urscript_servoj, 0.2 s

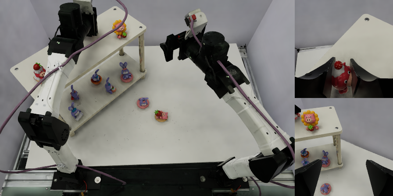R joints 30 80 90 -16 -1 0, 384 -84 418, 86 50 -9, 50 -87 1, 82. L joints -10 101 113 -26 -4 3, 518 226 387, 97 -9 -24, -12 -99 -7, 28. Camera -165 9 952, 51 0 -86, -1 -100 0
servoj([0.5260, 1.4002, 1.5764, -0.2716, -0.0104, -0.0031]) # right
rq_move(2) # right
servoj([-0.1794, 1.7565, 1.9683, -0.4536, -0.0733, 0.0501]) # left
rq_move(168) # left

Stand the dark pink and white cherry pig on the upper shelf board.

rq_move(0) # right
servoj([-0.1768, 1.7572, 1.9346, -0.3950, -0.0124, 0.0687]) # left
rq_move(255) # left
